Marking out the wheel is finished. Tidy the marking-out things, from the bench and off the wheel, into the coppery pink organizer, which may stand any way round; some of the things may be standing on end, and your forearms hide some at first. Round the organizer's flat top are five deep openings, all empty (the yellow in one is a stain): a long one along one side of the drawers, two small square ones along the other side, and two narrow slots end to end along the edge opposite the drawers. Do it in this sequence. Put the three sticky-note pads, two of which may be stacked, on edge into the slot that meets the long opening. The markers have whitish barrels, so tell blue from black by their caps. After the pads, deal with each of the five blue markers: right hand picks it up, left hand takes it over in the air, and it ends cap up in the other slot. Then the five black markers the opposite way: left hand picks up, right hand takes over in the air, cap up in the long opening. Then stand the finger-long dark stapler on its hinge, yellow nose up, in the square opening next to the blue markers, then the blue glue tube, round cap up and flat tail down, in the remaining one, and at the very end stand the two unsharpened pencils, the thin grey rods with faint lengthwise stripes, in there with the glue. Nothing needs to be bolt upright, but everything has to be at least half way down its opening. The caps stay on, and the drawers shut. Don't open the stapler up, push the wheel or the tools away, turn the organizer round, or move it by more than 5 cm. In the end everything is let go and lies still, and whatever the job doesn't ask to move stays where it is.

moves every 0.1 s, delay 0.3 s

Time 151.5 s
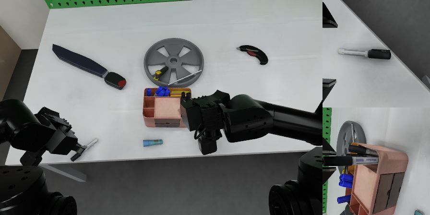C563 R521672340480572566404499473018e612630287 L419697313518597519428500569074e372598257

R502519511494500500490
R500514508495500500490
R500509505497500500490
R499506504498500500490
R499502502
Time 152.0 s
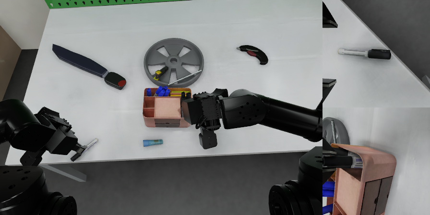C563 R522683344480580556404495473018e611630289 L419697313518597519428500569074e372598257

hold
R498499500
hold
hold
hold
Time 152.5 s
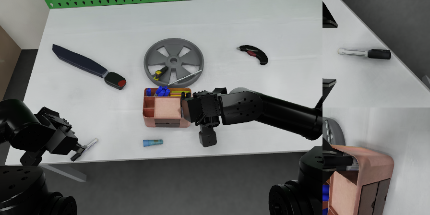C563 R523686345481582554404494474018e610630289 L419697313518597519428500569074e372598257

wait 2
R500500500500499500528 L500505501500501500466
R500500500500499500528 L501511501500502500466
R501500500500500500524 L504524500499502500475
R501500500500500500508 L506534500499503500492
R502491498 L506534499
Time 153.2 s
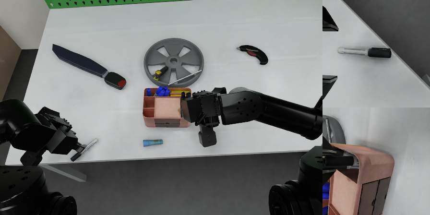C563 R522685345480582554404494473029e610630290 L419698314518596519429499570056e372599258

R502481496 L505529498
R496462491504498503500 L503520500
R490449485508495505500 L501513500
R486450482510493506500 L500506500
R485456482511493507500 L500502499
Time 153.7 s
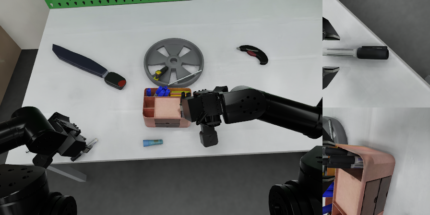C563 R522680344479581554404494472045e612629290 L421711315519597518431500572040e374606262

R489470487508495505500
R494482490505497503500
R498492496503499501500
R499497498
hold
